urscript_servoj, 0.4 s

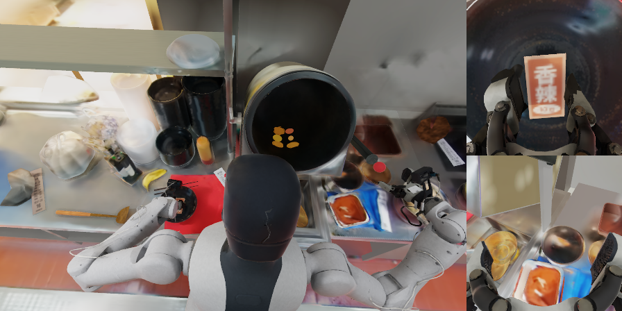R joints -101 -34 158 -91 15 -47 78, 356 -551 527, 85 46 -25, 47 -88 -1, 121. L joints 107 -25 -83 -126 33 30 -50, 323 342 167, 44 1 -90, -7 -100 -4, 46. Camera -116 37 1331, 54 3 -84, 7 -100 1
servoj([-1.7580, -0.5977, 2.7524, -1.5903, 0.2583, -0.8230, 1.3655]) # right
rq_move(0) # right
servoj([1.8681, -0.4378, -1.4475, -2.1911, 0.5768, 0.5265, -0.8660]) # left
rq_move(158) # left

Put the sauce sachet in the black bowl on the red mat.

servoj([1.8557, -0.4518, -1.4219, -2.1740, 0.5904, 0.5208, -0.8554]) # left
rq_move(135) # left
